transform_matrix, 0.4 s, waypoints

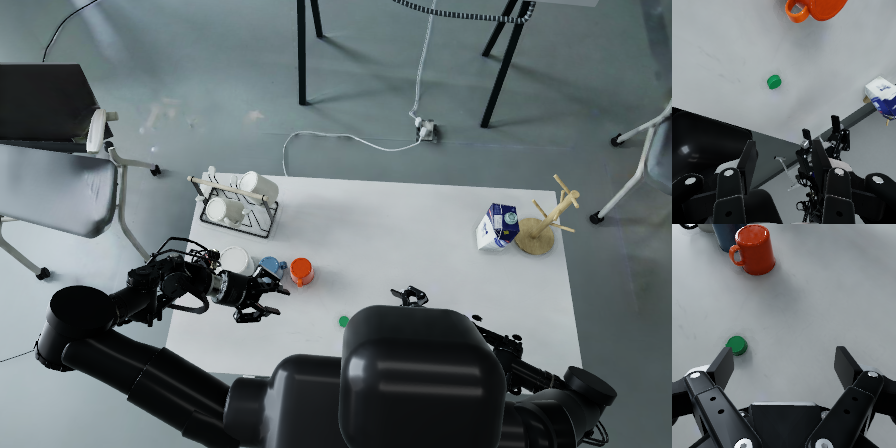R 282 -42 107, 44 60 -67, 77 -63 -6, 87. L 255 201 188, 0 -74 -67, 79 -41 46, 50. Camera -9 49 1222, 42 3 -91, 5 -100 -1
right matrix: 0.464 0.770 0.438 0.282 0.491 -0.635 0.597 -0.042 0.738 -0.062 -0.672 0.107; gripper: 0.087
left matrix: 0.619 0.785 0.003 0.255 0.530 -0.415 -0.740 0.201 -0.580 0.460 -0.673 0.188; gripper: 0.050

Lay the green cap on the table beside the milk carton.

right matrix: 0.345 0.909 0.233 0.251 0.744 -0.417 0.522 0.029 0.571 -0.007 -0.821 0.072
left matrix: 0.615 0.789 0.010 0.256 0.508 -0.387 -0.770 0.213 -0.603 0.478 -0.638 0.197; gripper: 0.049
